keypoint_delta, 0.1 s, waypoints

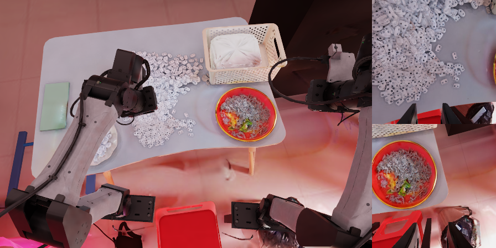R 321 509 284, 3 90 44, 100 0 -7, 27. L -110 627 323, 21 91 35, 96 -26 12, 23. Camera 816, 0 92 39, 100 -1 0

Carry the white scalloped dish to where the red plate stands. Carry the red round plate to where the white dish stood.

R500501500504500500495500501 L497480493506493508515494513
